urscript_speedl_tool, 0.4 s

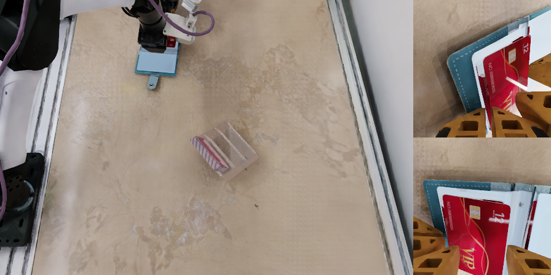R -117 722 641, 3 95 31, -9 31 -94, 35. L -118 729 695, -19 76 -63, -20 -65 -73, 0. Camera 753, 1 90 44, 100 -1 0

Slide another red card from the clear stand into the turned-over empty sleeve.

speedl(in_tool([0.000, 0.000, 0.000, 0.00, 0.00, 0.00]), a=5) # right
rq_move(158) # right
speedl(in_tool([0.001, 0.000, 0.000, 0.00, 0.00, 0.00]), a=5) # left
rq_move(255) # left
